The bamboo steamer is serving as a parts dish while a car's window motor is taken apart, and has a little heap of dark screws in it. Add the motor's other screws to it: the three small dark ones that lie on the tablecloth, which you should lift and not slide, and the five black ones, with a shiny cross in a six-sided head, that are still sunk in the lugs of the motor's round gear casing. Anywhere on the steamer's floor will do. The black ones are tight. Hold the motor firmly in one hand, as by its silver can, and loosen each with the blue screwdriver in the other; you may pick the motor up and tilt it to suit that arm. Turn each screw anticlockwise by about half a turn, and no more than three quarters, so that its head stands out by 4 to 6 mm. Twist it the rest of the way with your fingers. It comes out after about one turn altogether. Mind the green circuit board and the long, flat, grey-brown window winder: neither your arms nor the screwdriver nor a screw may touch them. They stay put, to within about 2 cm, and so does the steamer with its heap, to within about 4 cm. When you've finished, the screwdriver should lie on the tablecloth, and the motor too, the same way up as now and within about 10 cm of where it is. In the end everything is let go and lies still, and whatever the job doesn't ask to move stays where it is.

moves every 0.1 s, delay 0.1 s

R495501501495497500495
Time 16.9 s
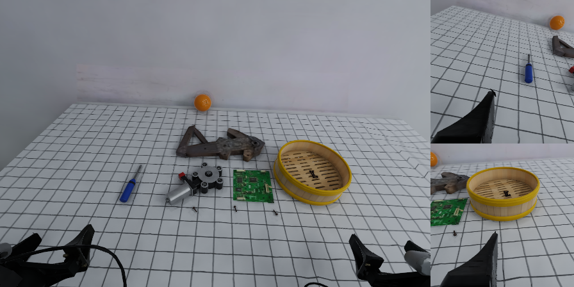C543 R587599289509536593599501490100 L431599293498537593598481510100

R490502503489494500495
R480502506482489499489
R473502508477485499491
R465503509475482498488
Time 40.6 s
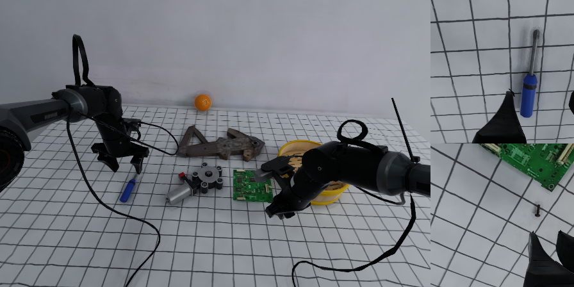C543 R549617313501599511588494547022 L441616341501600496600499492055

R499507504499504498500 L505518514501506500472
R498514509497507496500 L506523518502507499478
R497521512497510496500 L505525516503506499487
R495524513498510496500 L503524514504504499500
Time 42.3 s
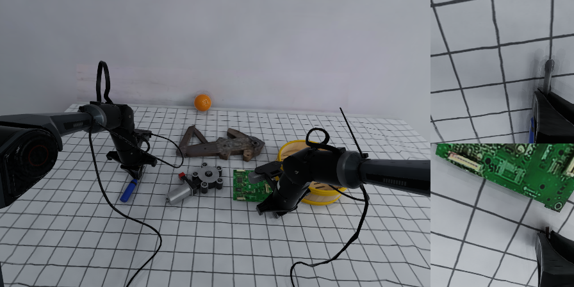C543 R549628318508599508592490537006 L444630346501600496599498484005

R500504499 L500502500
R500504499 L500502500
R500504499
R500504499
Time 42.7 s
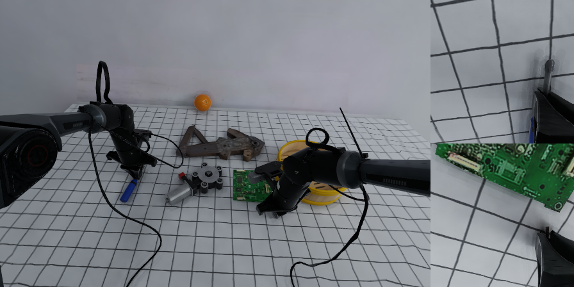C543 R549628318508599508592490537006 L444630346501600497599498484005

R500504499
R500504499
R500504499
R500504499
R500504499
R500504499
R500492499 L499491501501500500496
R500479499 L499481501502500500496
R501461498 L500465500504500500496
R502443498 L501449500505500500496
R509439504501503501495 L510444497506498497496
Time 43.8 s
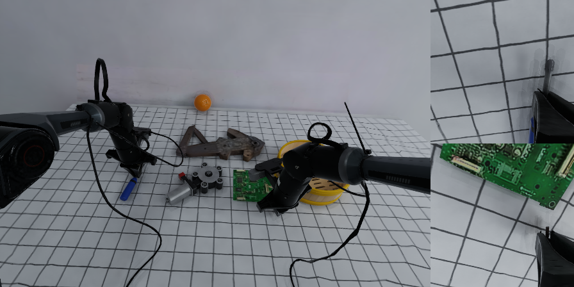C543 R549621318509599507592489537006 L444624347502600501599498483005

R516443508501506502495 L518446494505495494496
R532460518501516505495 L534458490505489486496
R544472526501526507495 L548468488504484478496
R552482535502531508495 L559476485502480473496
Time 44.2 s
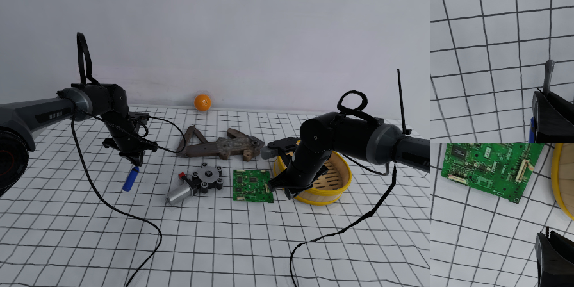C543 R558609324507599507597491523006 L452613345513599507599487492005

R554486541504532509495 L565480485501478472496
R549496542504529509495 L567480486499478472496
R544502542505526508495 L568480487498478472496
R526516529505516506495 L568479487496478472496
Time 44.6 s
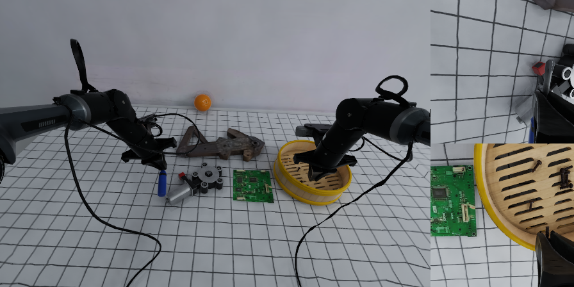C543 R576609337503600508599498489006 L474610340539591512590459516005

R512526517504508504495 L567479487494478473496
R502526508503503503495 L567478487492478474496
R499523503 L567478487490479474496
R499511502502500501517 L567478486489479475496
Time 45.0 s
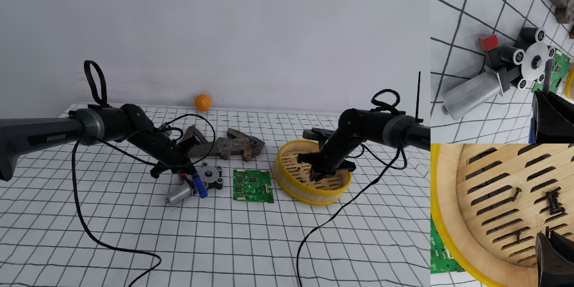C543 R579619341501599510598501482006 L496608336558580517569441542005

R499501502502500501517 L567478486487480475496
R499495502502500501512 L557479488489483479496
R499493502 L546481490490487483496
R499494501 L527486494494493489496
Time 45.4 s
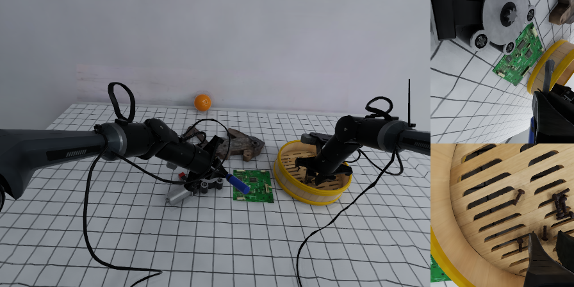C543 R579621341501599511598501482022 L516604332569568523545435561005

R499493501 L514489496496497494496
R499494501 L507490497498500496496
R499494501 L504490498499501497496
R500494501 L504490498
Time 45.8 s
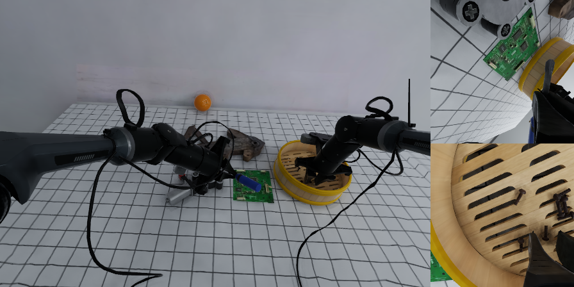C543 R579621341500599511598502482022 L518604331571567523540435565005

R500495501 L504490498
R501497500 L504491498
L503491499
L503492499
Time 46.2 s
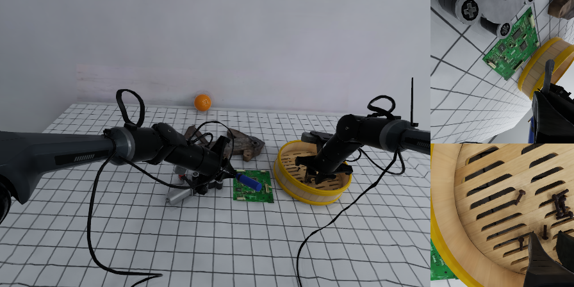C543 R579620341500599512598502482022 L519603331571566523540435565005

L502494499
L501496499
L500497499
hold
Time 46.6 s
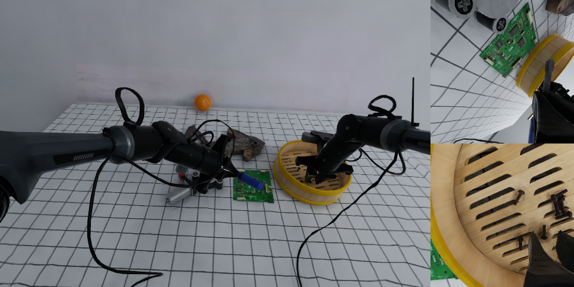C543 R579620341500599512598502482022 L519602331572566522540435564005

hold
hold
hold
R500489500
R499477500
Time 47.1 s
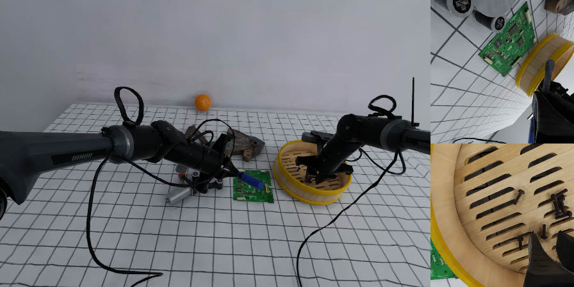C543 R579619342500599513598502482022 L519602331572565523539434564005

R494467496503499499500
R490463491505498498500
R479468484514492497505
R471476479522486495505
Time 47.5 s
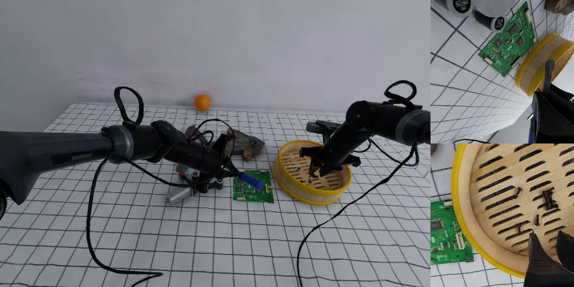C543 R577607339500598519599503484024 L519601331572565523539434564005

R462483475529480496507
R458484476534478497505
R453482475537475501507
R450480473538474504505
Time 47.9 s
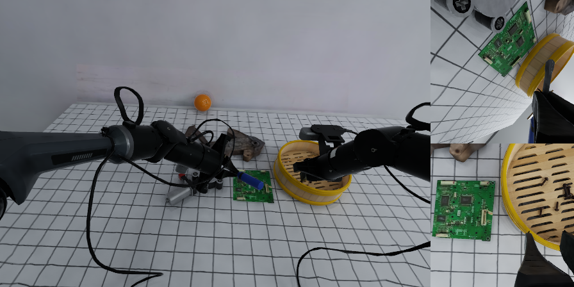C543 R563601329496587550600500509033 L519601331572565523539434564005

R448479472538473508506
R447478471536472511500
R446477469533472514506
R444475467531471516505
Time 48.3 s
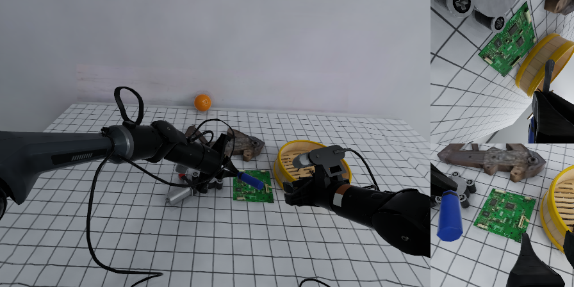C543 R548595319470560574593499538040 L519601331572565523539434564005

R452478471524475514505
R460481475518480513500
R475488483510487508500
R486494490505493505500
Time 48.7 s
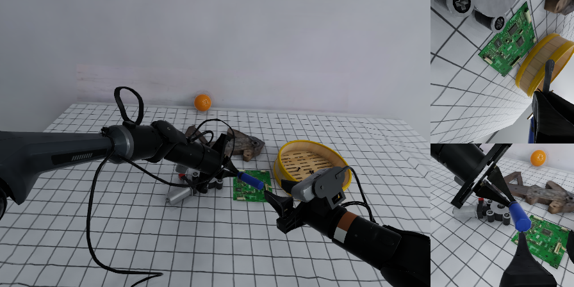C543 R535589312447537576582500557045 L519601331572565523539434564005

R493499494502496502500
R495500495501497501500
R495501496
R495501496
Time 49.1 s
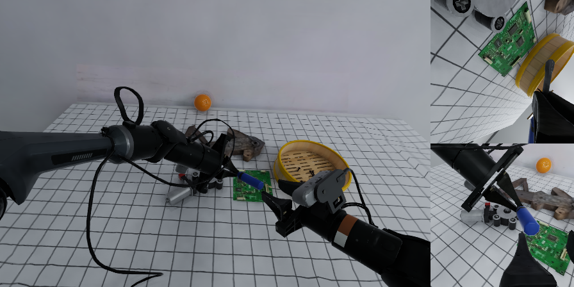C543 R534589312445536576581500559045 L519601331572565523539434564005

R496500497
R497501498
R498501499
hold
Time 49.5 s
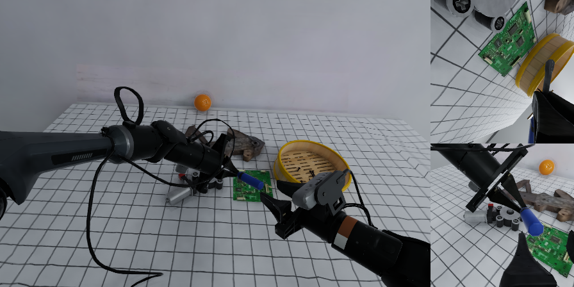C543 R533588311444535575580500560045 L519601331572565523540434564005

hold
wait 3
R496504505
R492506509500499500500
R486507516501498500494
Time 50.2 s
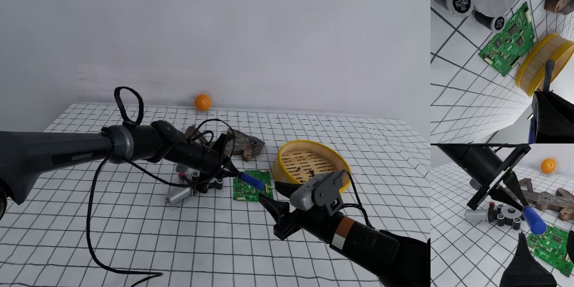C543 R532591312443537574579500561045 L519601331572565523540434564005

R482506521501498501494
R480504524502499501493
R481504525
R481504526502501501494
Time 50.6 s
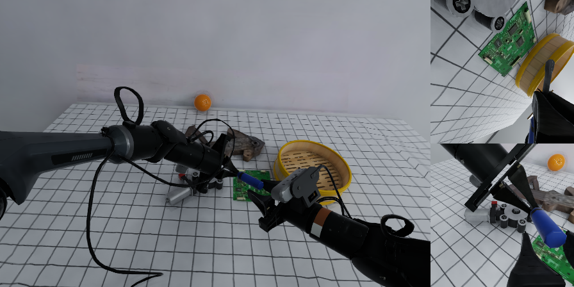C543 R526595318442537572578500563036 L519601331572565523540434564005

R481505525
R485503521
R488501518
R493498512
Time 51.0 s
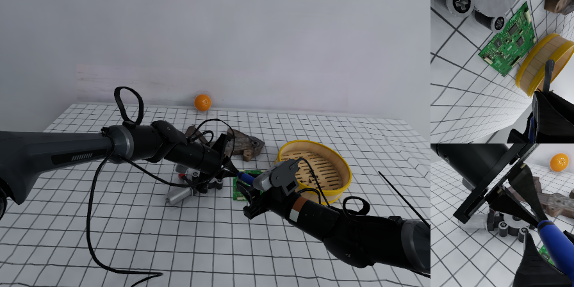C543 R521598325442537573578500563032 L519602331572565523540434564005

R496496507
R499495504
R499495503
R499495503
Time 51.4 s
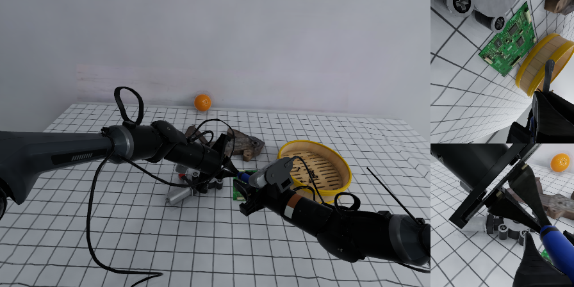C543 R520598326442537573578500563032 L519602331572565523540434564005

R500495503
R500496503
R500497502
R500498502
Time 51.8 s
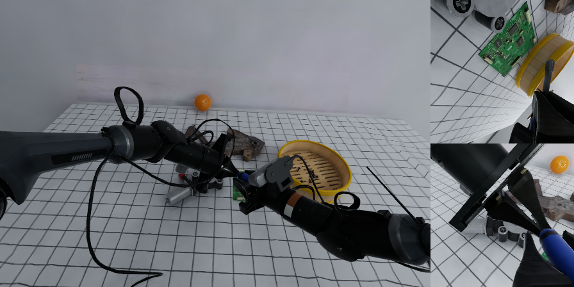C543 R520597326442536573578500562032 L519602331572565523540434564005

hold
hold
R501500500500500500468
R500500500500500500468
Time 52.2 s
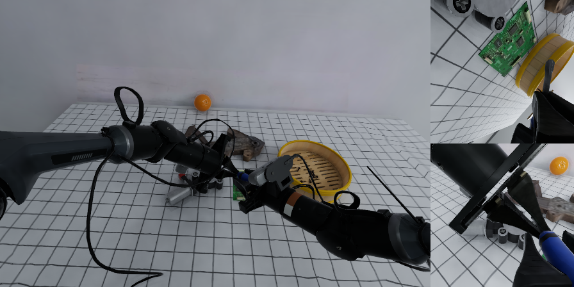C543 R520597327442535573578500562020 L519602331572565522540434564005

R500500499500500500481
R500500499500500500481
R500500500500500500481
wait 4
L500500500500499500522
L500500500500499500522
L500500501500499500514
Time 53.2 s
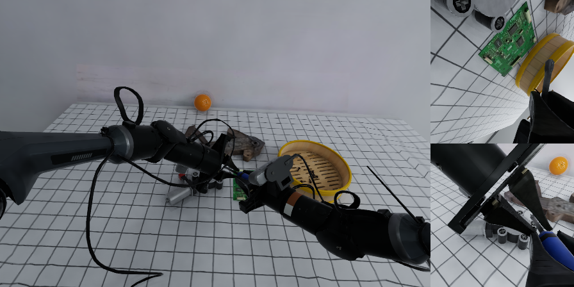C543 R520597327442535573578500562020 L519601331572565523539434564025

hold
hold
hold
L492494497
L483486494
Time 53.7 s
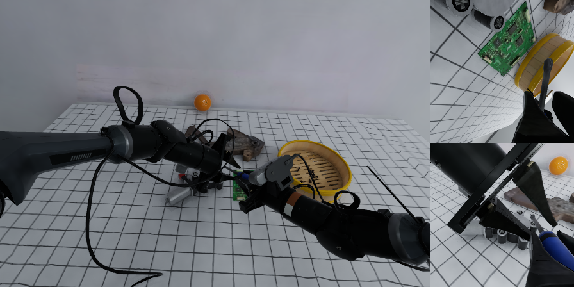C543 R520597327442535573578500562020 L519601331572565523539434565026

L475482491503501503500
L469482490506503506500
L465493489521508519500
L463502490535512531500
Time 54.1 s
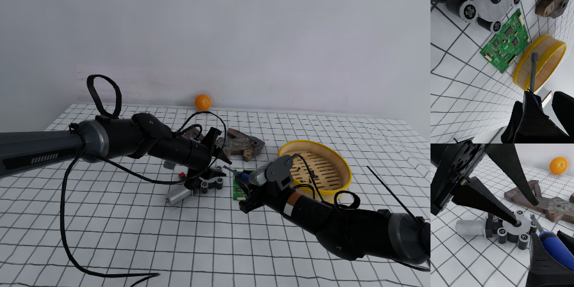C543 R520597327442535573578500562020 L510594328570567526543432559026

R504497493503497491490 L463510494546517538507
R507494487506494483490 L466513499551520539507
R512489477509490470490 L468513501550524536507
R515487470512486461490 L471511500548527533500
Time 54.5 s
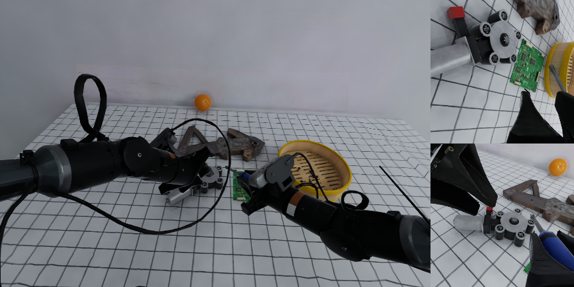C543 R522595324444540573575486565020 L497600325548572550579439511034

R517486466513482456490 L472510500545528530505
R519486466512480455490 L474509499542529527500
R520485467510479456490 L477508498537529522505
R521485467509477456490 L478507497533529519500
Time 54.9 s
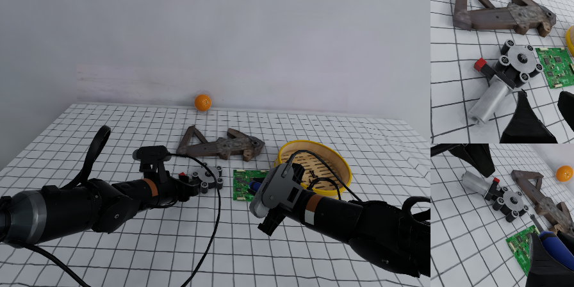C543 R526590313453557568542447574020 L485606325546560565589473463040

R521485466507474456490 L479507495527527514505
R522485466505474457490 L480509493523527511500
R522485465502472457490 L480514491517526505505
R523484465500471457490 L480516489513525501500
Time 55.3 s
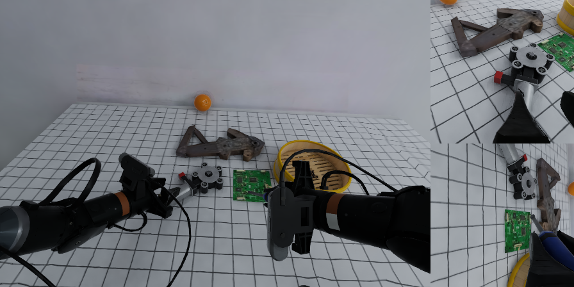C543 R531584301464573558489435575020 L476608325557549566577497436046

R522486472498475463490 L485518489508522496500
R520489478498480469490 L490519490505519493500
R515496487498489480490 L496517492503513494500
R510500494499495489490 L500513495503508496500
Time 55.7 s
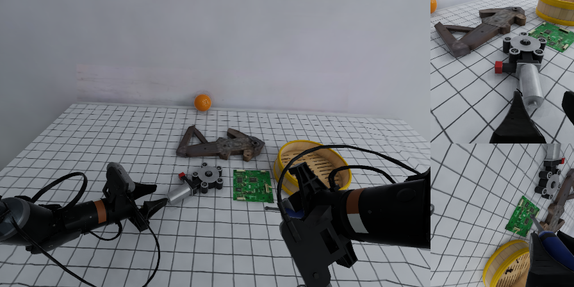C543 R535580293477585548449447568020 L470615322571543557564496423047

R507501499500499495490 L502505499503504498500
R505501501500500497490 L503501501502503499500
R504501501500501497490 L502499501
R504501501500501497490 L502499501
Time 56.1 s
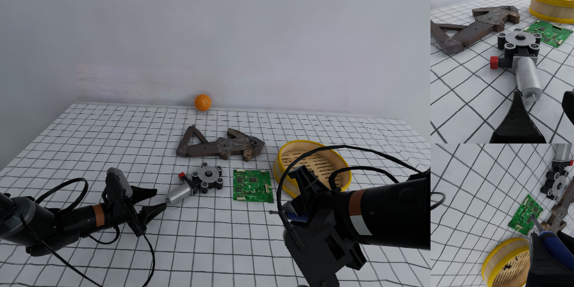C543 R536580292479585547447449568020 L471617322572541555562497422047

R504500501 L502499501
R503500501 L502499501
hold
hold
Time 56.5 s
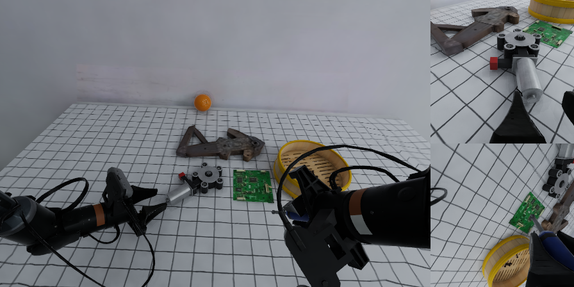C543 R537580293481586547446450568020 L471617322573541555561497421047

hold
hold
hold
L504505504
L508509508
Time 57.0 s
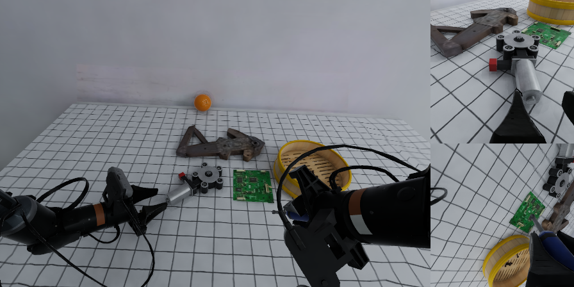C543 R537580293481586548446450568020 L471617322574540554561497420047

L514514515
L517516519500498500500
L519515521
L520512521
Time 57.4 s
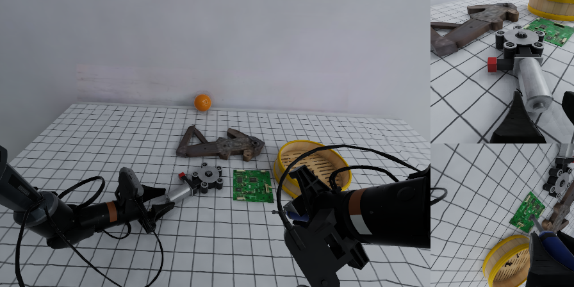C543 R537580293481586548446450568020 L477623327574541554560497420047

L517508517500498500495
L513506513500498501495
L506504508499498501495
L502504504
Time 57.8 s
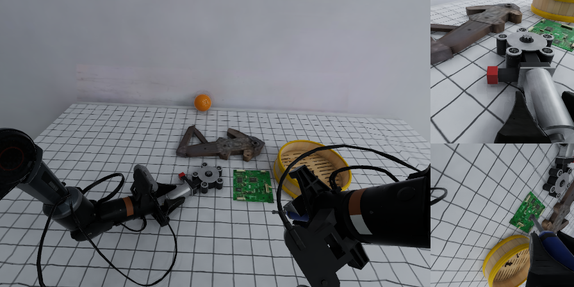C543 R537580293481586548446450568020 L482624331574539555560497420042

L499504502
L499504501
L499504501
L499504501
L499503500499499501460
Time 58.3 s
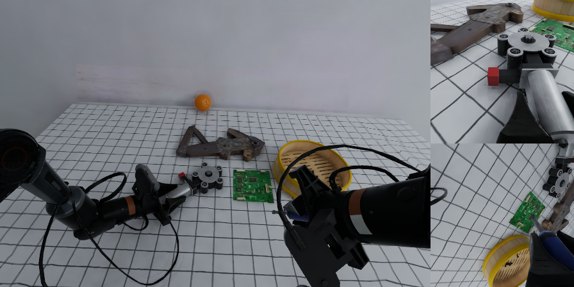C543 R537580293481586548446450568020 L482625332573540555561497421041

L500502500500499501460
L500501500500500500472
L499501500499500500472
L499501500499500500472
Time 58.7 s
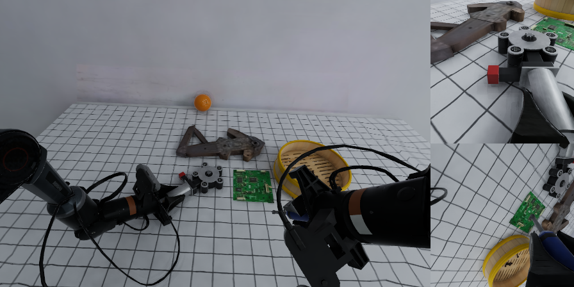C543 R537580293481586548446450568020 L482625332573541555561497421029

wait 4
L500492499
L500484499
L500475494
L501466491
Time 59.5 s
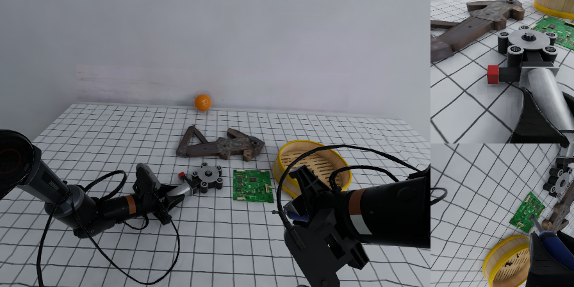C543 R537580293481586548446450568020 L481624331572544554561496421029

L503463482505501500490
L506461475508503501490
L511463468513507502490
L516465462516511503490
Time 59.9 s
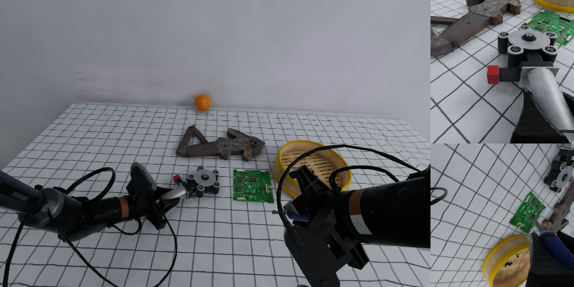C543 R537580293481586548446450568020 L479619323568551553562500421029

L526468461520517504490
L534470463523520505490
L544470472524523503490
L549469480525523501490
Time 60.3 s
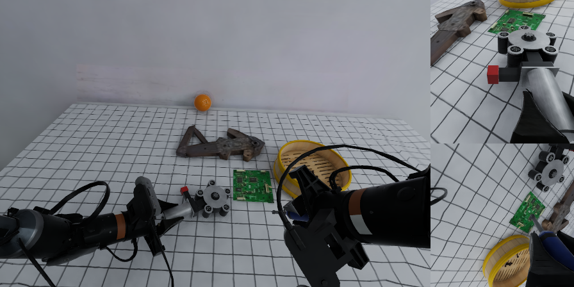C543 R537580293481586548446450568020 L488616309573552545541520411029

L553469490524522499490
L557468498523521497490
L550469505519516494490
L542471506516512493490
